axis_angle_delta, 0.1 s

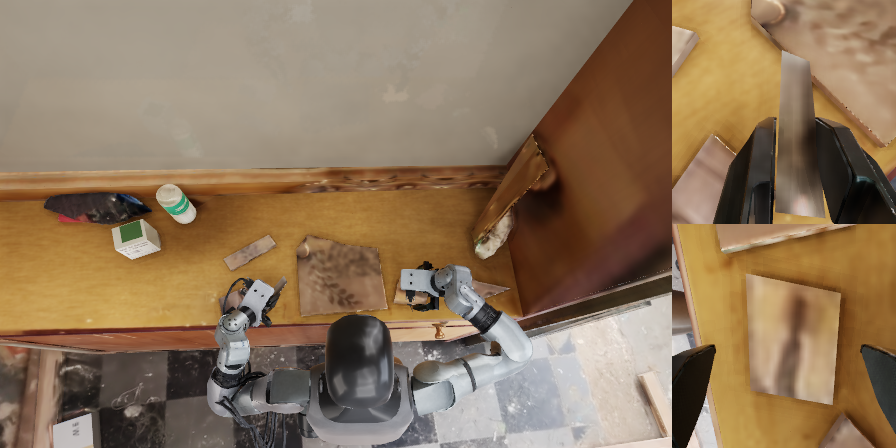R 235 -158 867, 2 34 -94, 100 -10 -1, 82. L 218 208 883, 61 -44 -66, -59 -81 -1, 20. Camera 21 58 1888, 36 -1 -93, 1 -100 1

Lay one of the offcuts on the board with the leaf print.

right position: 0.0 0.0 0.0; rotation: 0.60 -0.24 0.76 0.1
left position: -0.4 -3.2 -0.4; rotation: 0.00 0.16 -0.99 6.9; gripper: 0.9
